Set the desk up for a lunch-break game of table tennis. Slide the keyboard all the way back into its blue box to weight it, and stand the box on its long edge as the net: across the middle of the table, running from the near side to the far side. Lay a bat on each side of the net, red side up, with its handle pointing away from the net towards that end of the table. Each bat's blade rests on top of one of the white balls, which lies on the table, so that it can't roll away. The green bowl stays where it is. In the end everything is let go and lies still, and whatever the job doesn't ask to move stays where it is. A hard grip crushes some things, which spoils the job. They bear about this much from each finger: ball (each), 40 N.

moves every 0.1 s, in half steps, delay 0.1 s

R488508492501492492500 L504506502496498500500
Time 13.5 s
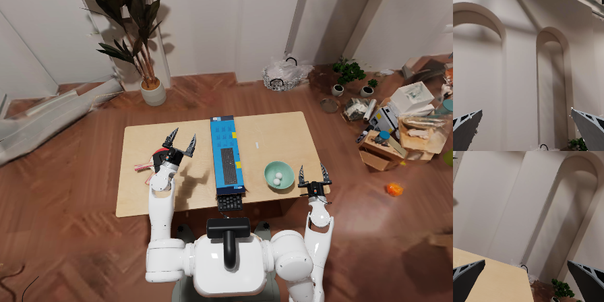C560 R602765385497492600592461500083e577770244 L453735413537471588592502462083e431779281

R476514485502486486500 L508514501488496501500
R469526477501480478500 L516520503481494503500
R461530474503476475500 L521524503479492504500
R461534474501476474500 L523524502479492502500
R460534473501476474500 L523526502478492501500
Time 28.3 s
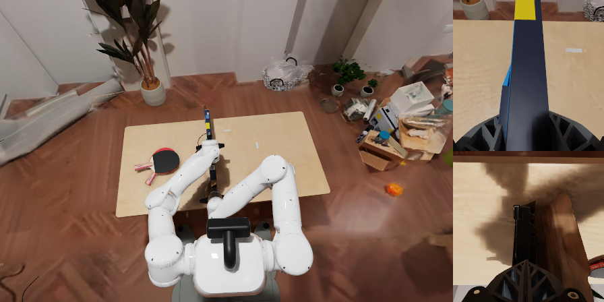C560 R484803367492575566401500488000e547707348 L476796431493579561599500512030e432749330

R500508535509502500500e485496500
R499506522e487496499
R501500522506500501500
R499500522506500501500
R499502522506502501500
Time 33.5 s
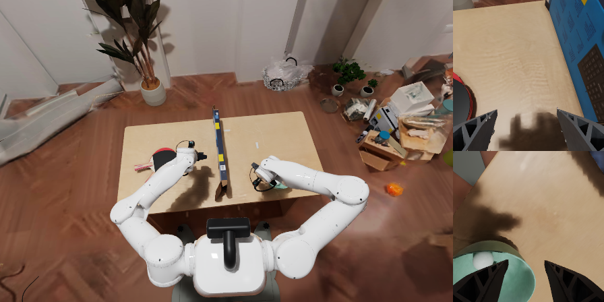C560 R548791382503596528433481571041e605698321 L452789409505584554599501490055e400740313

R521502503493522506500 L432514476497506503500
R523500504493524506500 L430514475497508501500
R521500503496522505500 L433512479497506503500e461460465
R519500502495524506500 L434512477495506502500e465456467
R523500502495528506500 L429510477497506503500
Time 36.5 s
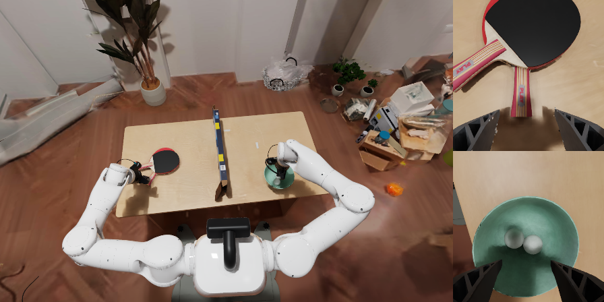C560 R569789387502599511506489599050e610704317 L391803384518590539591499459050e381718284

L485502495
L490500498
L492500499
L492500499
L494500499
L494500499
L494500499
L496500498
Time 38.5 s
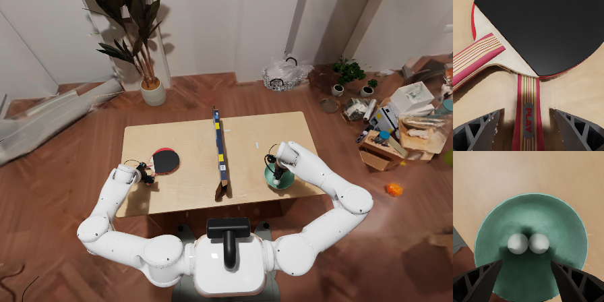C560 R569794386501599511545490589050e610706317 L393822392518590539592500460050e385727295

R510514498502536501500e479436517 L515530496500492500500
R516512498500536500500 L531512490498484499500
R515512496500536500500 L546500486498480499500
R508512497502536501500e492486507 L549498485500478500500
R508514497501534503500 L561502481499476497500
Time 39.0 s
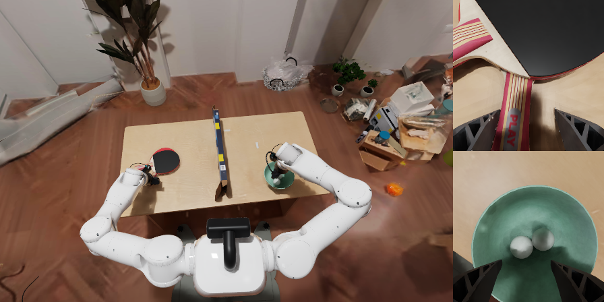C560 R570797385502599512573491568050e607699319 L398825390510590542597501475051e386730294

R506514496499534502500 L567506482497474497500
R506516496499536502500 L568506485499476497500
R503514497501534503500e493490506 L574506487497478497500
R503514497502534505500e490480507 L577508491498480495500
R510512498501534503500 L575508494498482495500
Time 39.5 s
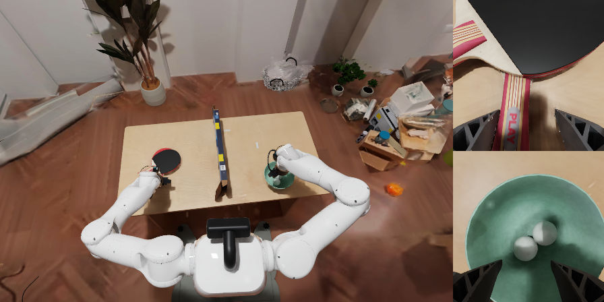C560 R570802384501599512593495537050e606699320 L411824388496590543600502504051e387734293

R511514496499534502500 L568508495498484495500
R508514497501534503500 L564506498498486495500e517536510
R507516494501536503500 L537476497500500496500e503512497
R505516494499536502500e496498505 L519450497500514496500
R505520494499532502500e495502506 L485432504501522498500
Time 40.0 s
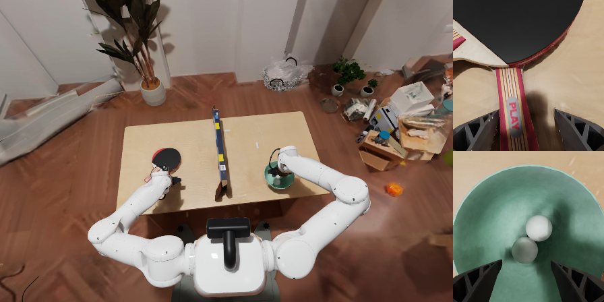C560 R571805384502599512600498505050e605699321 L420819387499591541600499504050e388736294

R508524497499530502500 L477426512501528498500
R506518496499520502500 L478450510502518501500
R506538501500508500500 L481464513502520501500
R505562504 L477470512498530499500
R504548500 L473476512500518500500
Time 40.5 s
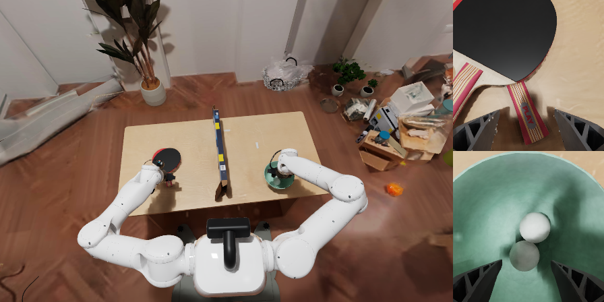C560 R572815384502599512600499492050e603701324 L415808390509591541598499481050e385729292

R504534500 L473476512500518500500
R502536505 L475472513498530499500
R502532501 L462464520500530500500
R504520502 L463464519500530500500e498468519
R503508503500502500482 L466466518500528500500e502470521
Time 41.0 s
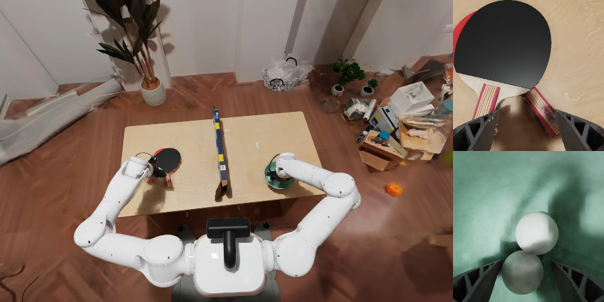C560 R572822385502599512600499492046e602705327 L408801392521591535589497455050e384724294

R502502501500502500482e503510497 L466466518499526502500
R500478500500500500490e512500488 L475470517500524500500
R501458498498500499494 L479472517500522500500
R498436504500500500494 L483478514500520500500
R499428502502500501494 L487480514500516500500
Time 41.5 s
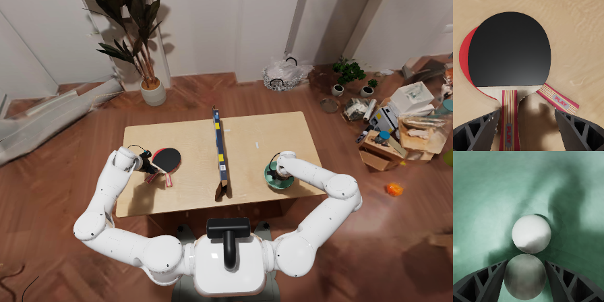C560 R572814385503599511600498491038e603704325 L403795395527591530578497438050e385720298

R499448502502500501504 L491488509500510500500
R497456501 L494490508500508500500
R498456499 L496492505500508500500
R499456502e513496482 L498492505501506498500
R500466500e512500483 L498494504500504500500
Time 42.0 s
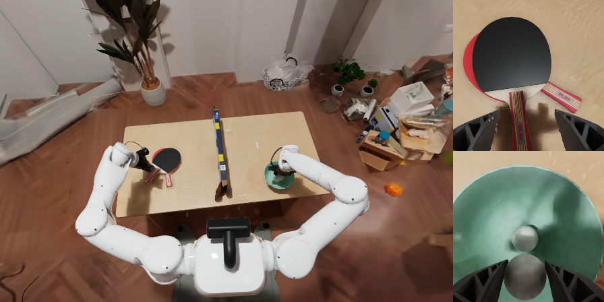C560 R572801385502599511600499491038e606699320 L400793396530591528573497432050e386719301

R498480499 L498496504
R500482500 L501496503500504500500
R500480500 L501498503
R500480500 L500498504500504500500
R500484500 L501496503
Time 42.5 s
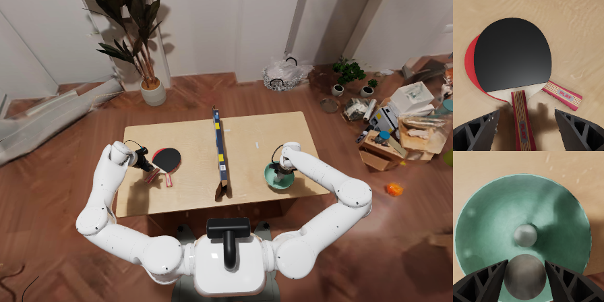C560 R572797385502599511600499491038e607698318 L400792397530592527571497430050e386719302

R500484500 L499496502
R500484500 L499496502500502500500
R500486500
R500492500 L503498503
R500496500 L504500502
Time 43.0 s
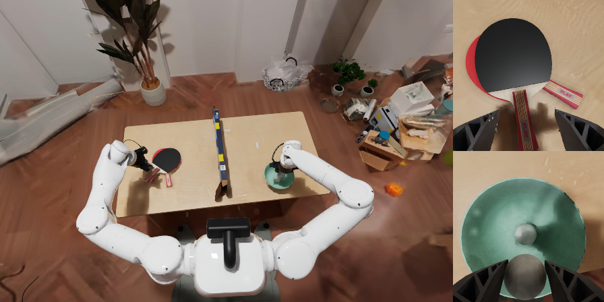C560 R572794385502599511600499491038e608698318 L399791397530592526570497429050e387720303

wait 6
R486502507504490502500 L499530506498492499495
R474502515505482502500 L498558510499482497500
R480504506503488503500 L498546504498486499500
R476506509503486503500 L498546504497488501500
R467508514505478502500 L501558513500482500500
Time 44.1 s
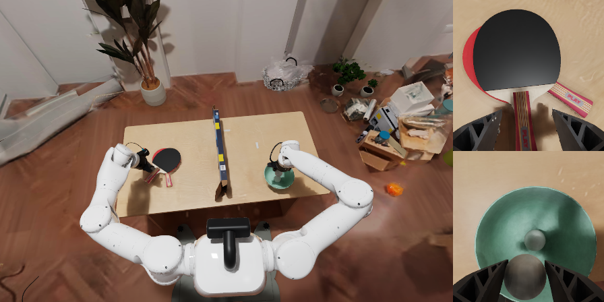C560 R568794387498599515600501503038e607698319 L399800400528591529577497436046e388723305

R466506518507478503500 L501568507498482499500
R459506519506474505500 L508566512498490499500
R449508521508470506500 L515564520
R447508525510468507500 L513550515
R448510523508468506500 L505536504
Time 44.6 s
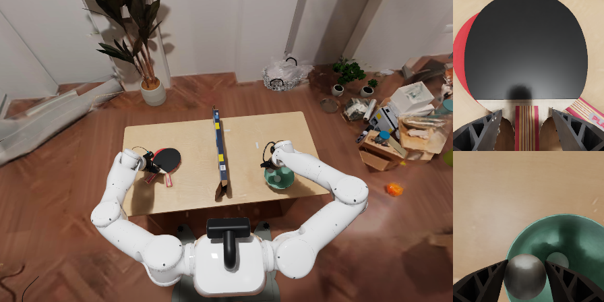C560 R554796394487597522595505532038e604700323 L402817404526591531582496443046e392729309

R450510524508468506500 L498518499500498500460
R447510525508466506500 L499508497500498500460
R449510525508468506500e472496527 L496474498500498500469
R446508526510468507500e471494526 L496444500500498500474
R459508523509472504500 L496422505502500501474
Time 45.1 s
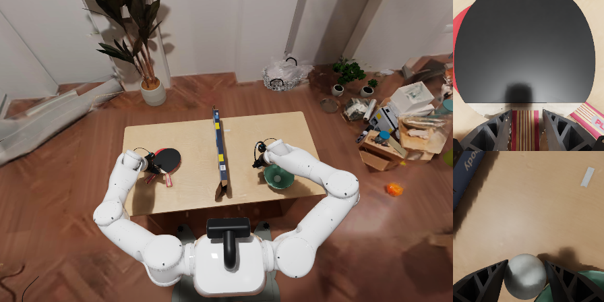C560 R540797401474593525580506560038e598701329 L402812403526592530582495443026e392728309

R465508519507476503500 L498420505502500501474
R469510515505480502500 L498426505
R461514518506476505500 L496428505
R451520522508468506500 L496426505
R451534522507472503500 L496452505
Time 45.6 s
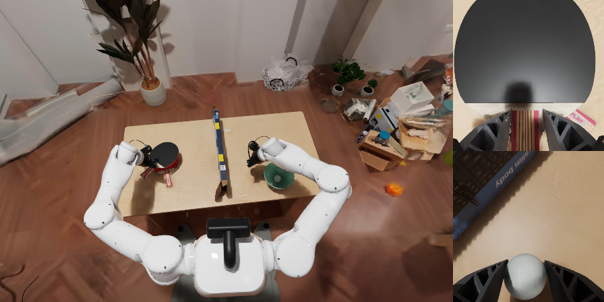C560 R530799406464590525564504577038e592702334 L402796403526592530582496443026e389723307

R452546520507476503500 L496480505
R461544513505480502500 L497496501
R466550511502486501500 L497496501
R465554515504488502500
R467554509502488501500e468548517
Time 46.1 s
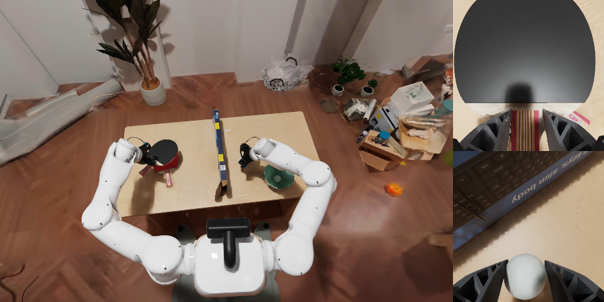C560 R518810411458588523550501587038e583708341 L402794404526592531582496443026e389721306

R483534503500492500500e483534508
R484526506501496503500
R483526508502494501500
R483528503500494500500
R488524503502496501500
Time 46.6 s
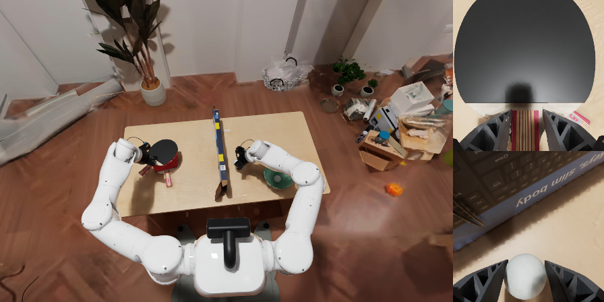C560 R514817412456587521545501589038e577715343 L402794404525592531582496443026e389721306

R491522500502496501500
R494518499
R497516501
R498518499
R499520497
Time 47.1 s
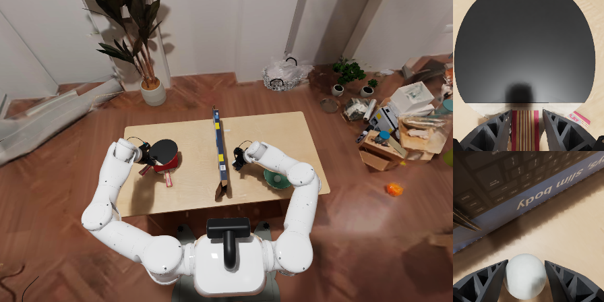C560 R512820413455586522543500590038e574718344 L402793404525592531582496443027e389721306

R502518496
R502512496500498500514
R501506498500498500513
R501506498498500499508
R501506498
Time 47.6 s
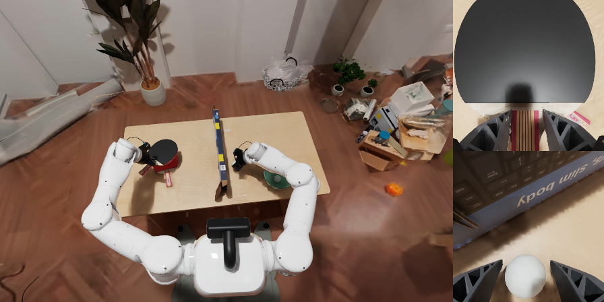C560 R512822413455586521543500590050e574719344 L402793404525592531582496443027e389721306

R502504496
hold
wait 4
R513476495 L511486494500498489490
R525450487 L523470488499498478490
R541426486498502505500 L531456485498496471490
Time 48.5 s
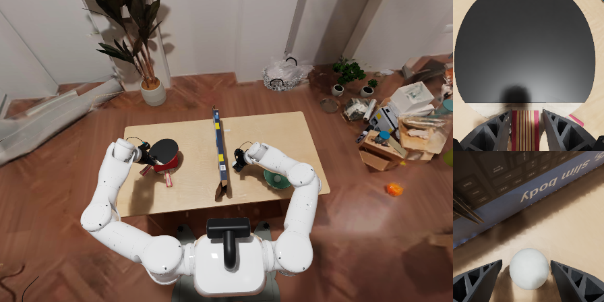C560 R516816410454587520543502590050e580715341 L405789402536588531582486445027e388721304

R547418477493504510500 L537446486498494466490
R556418477487510514500 L538444484499494464490
R556422473483514519500 L539446482499496464490
R562424475482516520500e569488450 L539446480499496464490
R560422474480514520500e562494449 L541446481499494464490
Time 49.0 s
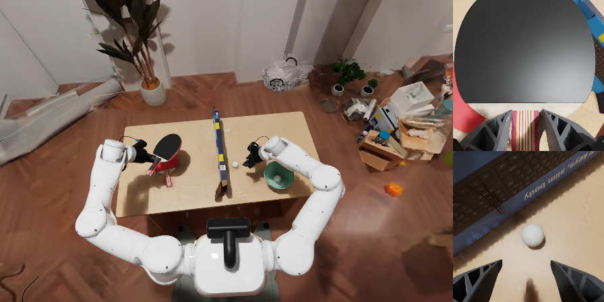C560 R529798403445582513550520584050e594707333 L415775398559574532576461449027e386720300

R554416478481514522500 L542450479499496464490
R549414478484514521500 L544452480499496464490
R542422479486512518500 L545460483497496468490
R531430481489510515500 L541470486498496475490
R523440484490510513500 L539474487499498478490
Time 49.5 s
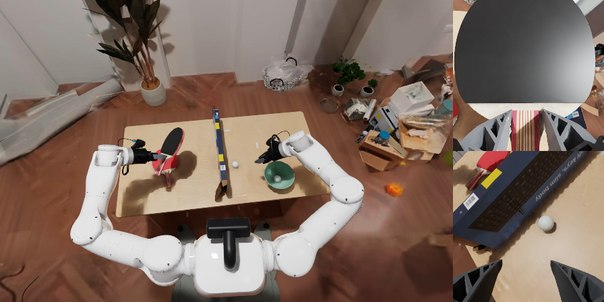C560 R542777396432573507554544572050e606704321 L428761394579551534561437453027e384720294

R517438481490508513500 L541476486498498475490
R515432481490508513500 L547476488498496475490
R514434484491508511500e520500470 L546480486497498477490
R507434484491508511500e518500471 L550478485499498478490
R501430483492508514500 L554480487498496475490e495494487
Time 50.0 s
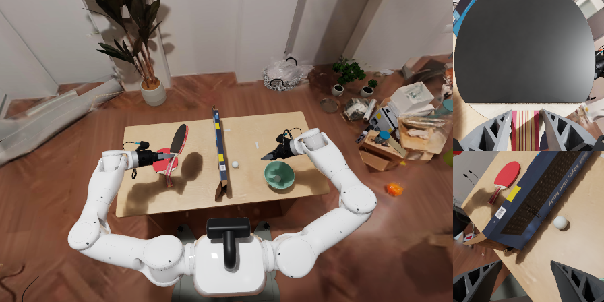C560 R545762390424565505554557562050e611702313 L440753392587531537546424455027e382721290

R501432483492506512500 L555482485498498475490
R498432484493506510500 L557486486499498478490
R495428482493506510500 L566482486498498475490
R495432482494506508500 L565488483497500477490
R495432482494506508500 L564490485497498477490
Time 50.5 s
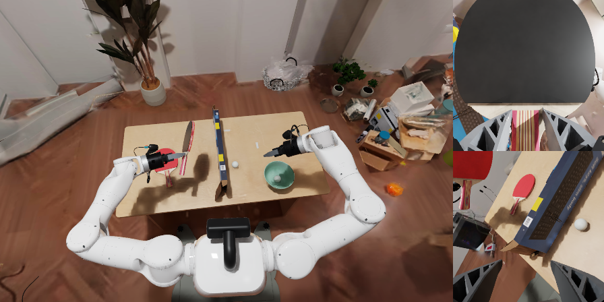C560 R545746386420559504552566554050e614699308 L454748389591513539531416456027e382721288

R495428482493506510500 L567488486497498477490
R497438483492506507500 L566490484497500477490
R497442481491506505500 L566488486497500477490
R498438479490506507500 L566490486497498477490
R499438482492506507500 L564488485499500478490
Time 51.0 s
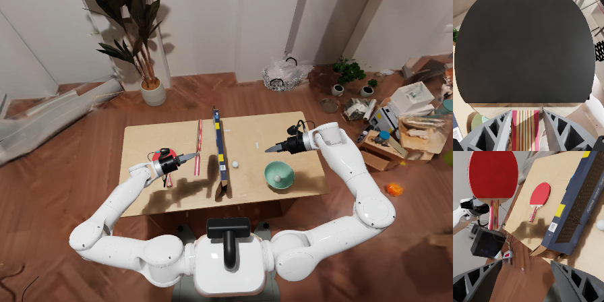C560 R543727380414551504547576544050e612686302 L470743387590492542512410458027e383725290

R498444484493506506496 L566488484497500477490
R497444481493506506500 L572484486496498474490
R499460487496504505500 L557492486497500481490
R501486494 L555492485497500481490
Re478468501 L563486487498498475490
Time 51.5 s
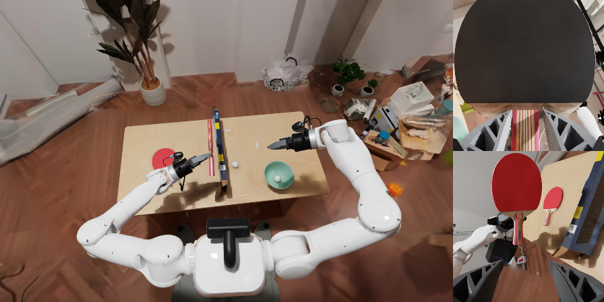C560 R542717377412546505544580540047e608675298 L485738385586475545495409459027e386731294

Re472460503 L551492484499502482490e516538514
L548492486498502484490e518540513
L556484492497498477490
Re476472505 L568482485498498475490
Re466460507 L564484485497498477490
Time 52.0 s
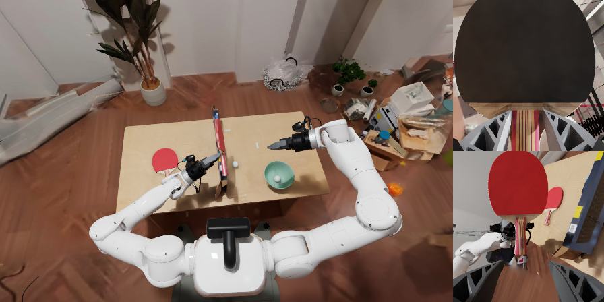C560 R542717377411546505544580540047e605670298 L497735383579462547481411459027e391740298

R504504502 L559486485497500477490
L557488486498500479490
Re469468506 L551488488499500482490
Re464462508 L547490488499500482490
R504502500 L542490488498500484490
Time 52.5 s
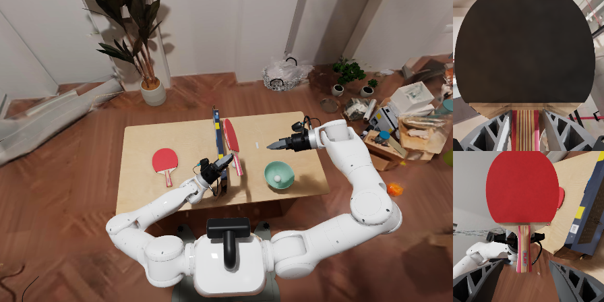C560 R542718377412547505545580539047e600665299 L510731381571449549466415460026e400750303

L540492489499500487490
L524494491500500491490e526528501
Re473476506 L520498494499500493490e522526499
Re473478506 L520496496500500491490
L520494494500500491490
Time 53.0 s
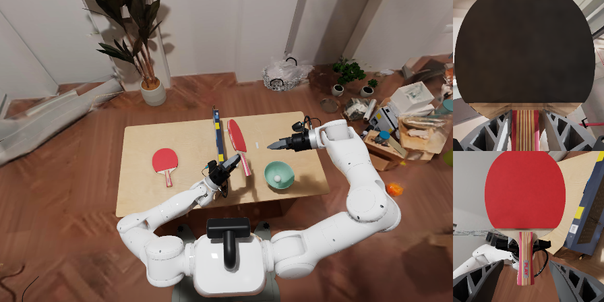C560 R543717377412547505545580540047e597662300 L516730379566443550459418460026e407757305

L518496495501500494490
L519496493500500496490
L516496494498500495490
L517498492499500493490
Re488490503 L516498494501500494490
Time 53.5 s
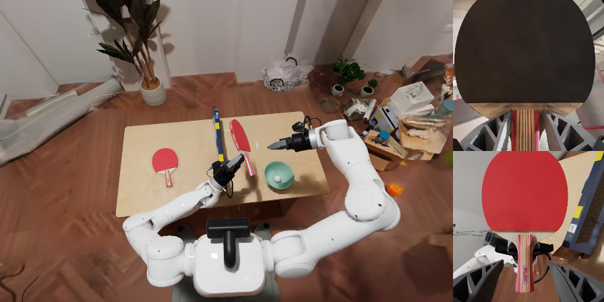C560 R543717377412547505545580540047e596661300 L520728379562440550455420460026e411760306

Re488492503 L511500494
L506498496
L503500497
L503500497
L503500497
L504498495
L502500496
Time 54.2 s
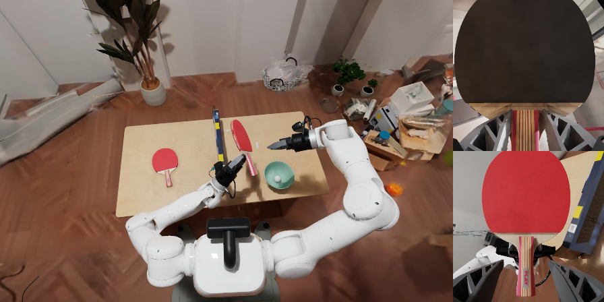C560 R543717377412547505545580540047e594660302 L521728379562439550455421460026e412761306

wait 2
R478512501497494497500
R453526503494490495500
R442530502494490495500
R447528500494490493500
R454524499495492496500
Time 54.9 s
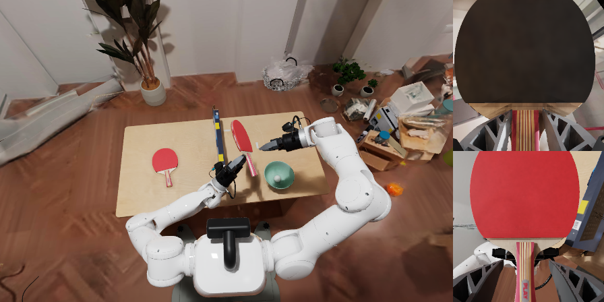C560 R531723377414551496546580539047e590660307 L521728378561439550454421460026e412761306

R471514500
R479512497
R477512498
R477512496
R481510498
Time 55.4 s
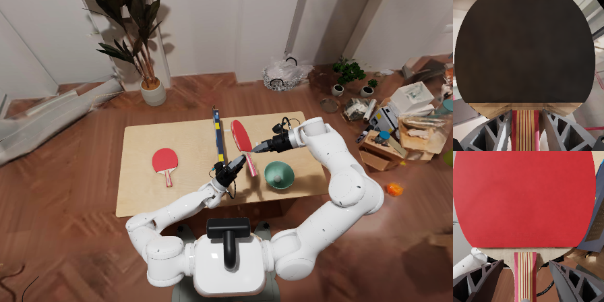C560 R526727377414551496546580539047e586659311 L521728378561439550454421460026e412761306

R485508500e481494509
R486508498e481492509
R488510497
R488510497
R490508498
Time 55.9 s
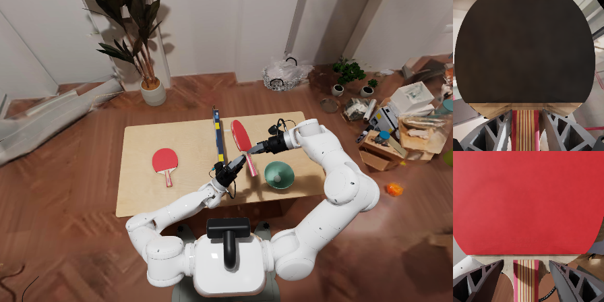C560 R523728377414551496546580539047e584658312 L521729378561439550455421460026e412761306

R493504497500498500460
R495502496500498500460
R497502497498498499468 L503496497
R495500496498498499475 L503496499
R495502496500498500475 L503496499
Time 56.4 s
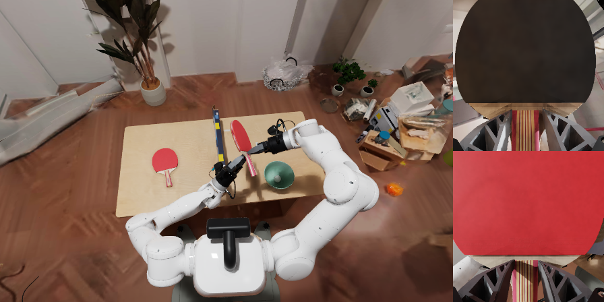C560 R523729377414551495546580539026e583658312 L520729379561439551455421460027e412761306

R495502496500498500475
R495500496
R495500496
R495502496
R495502496
R495500496
R495500496
R495502496
R495502496
R495500496 L503498499500502500518
R495500496 L503498499500502500518
R495502496 L503496499500500500514
R499506497 L502492496
R499506497 L502492496
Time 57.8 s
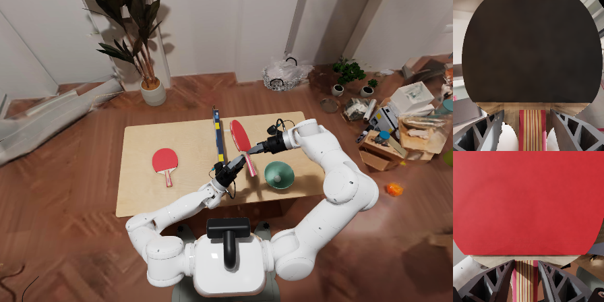C560 R522728377414550495545580539026e584658312 L521729379561440551455420460042e412760306

R499506497 L502492496
R499506497 L502492496
R523498504502498496490 L477502488
R547492508504494495490 L454512479
R544510529512488492490 L434532490495498511500
R528538541519480487490 L430532495492496518500
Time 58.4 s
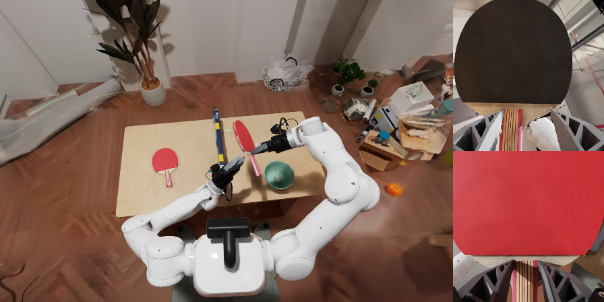C560 R529730379417555493546576545026e585661314 L513730375563440550455420460043e406757302

R510528526513484491490 L452522500494496513500
R509528528513484491490e508532530 L464516508489496519500
R518542539519478487490e506542540 L460512515485496528500
R509526528513486495490 L466504511493496521500
R509526528511484494490 L468504512493496521500
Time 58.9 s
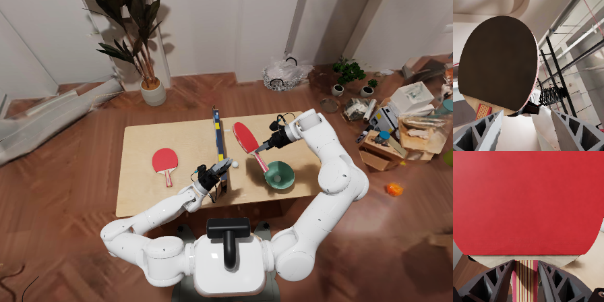C560 R534741387425565486544564563026e584669324 L503733376571458556473410467043e393745295

R516542538518476489490 L460510515487496529500e461448469
R510530526513486491490e498526523 L466502513494496519500
R510528526513486491490e500528520 L466504513494494519500
R515538540520478489490 L459512514487494529500
R510528526512486492490 L466502511493496521500
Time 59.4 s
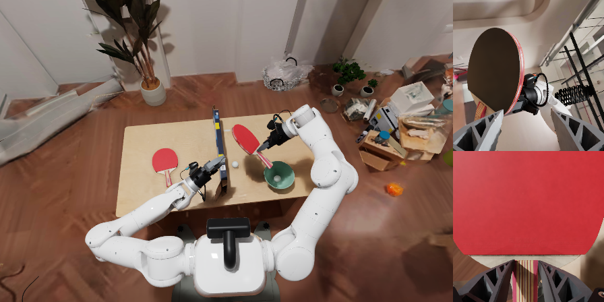C560 R538751394435574484538550578026e581675331 L495734378576477560492404474043e387736290

R510528526512486492490 L466504511493496521500
R518542539519478487490 L458514516485494528500
R510530526511486490490 L465504515494494519500
R510528526512484492490e492528518 L464506512494496519500
R516540538518476489490e488538523 L452520514487496529500
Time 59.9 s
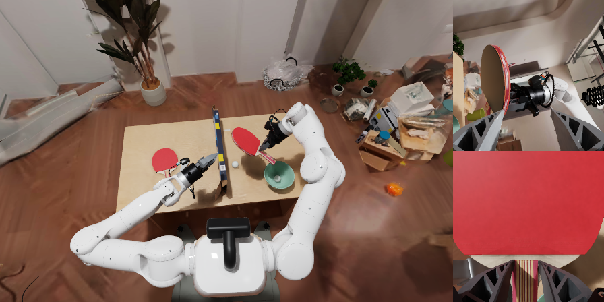C560 R542759401445582484529537588026e576682337 L488736380578496562510402482043e382725285

R506528527512486492490 L461508513493494521500
R504528526512488492490 L462510511494494519500
R511542534518480489490 L449526512488496527500
R508552532517478486490 L440526517489494530500
R503548528517478486490 L442524518490492528500
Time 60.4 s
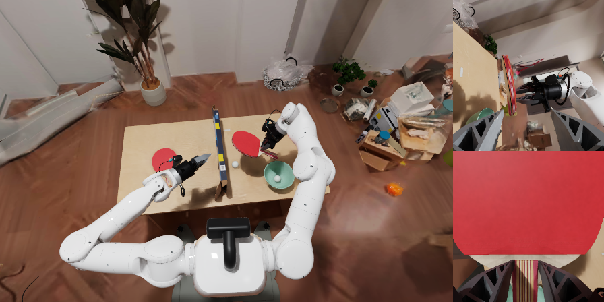C560 R545772409458590488514520597026e571689342 L476741383574522564535407492043e380717280

R500548524517480488490 L448526514489494524500
R499546522514484489490 L450524513492494523500
R497542516514484489490 L453524512493494521500
R495538515513484491490 L458522512492496518500
R493536510510488492490e496514505 L460522511493496516500
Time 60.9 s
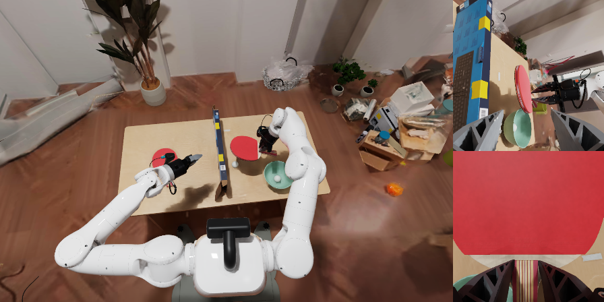C560 R545784414469595494500506600026e567693344 L467747384567540563552415499043e380714278

R495532511509490491490 L465518510493494515500
R490514507505494498490 L475512506496496509500
R494512508505494498490 L478508505497498507500
R497514507506492496490 L475512506496496509500
R496514505504494495490 L477510507497496507500
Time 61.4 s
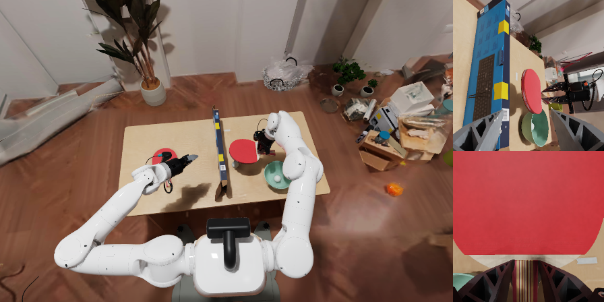C560 R544789416474596497494502600026e566695345 L462750385562547562559419503043e380714278

R498512505503496497490 L480510506498496505500
R498512505505496498490 L480510506497496507500
R499510506505496498490 L480510504497496507500
R498508505503496497490 L484508506498498505500
R497510507504496495490 L482510505498498505500
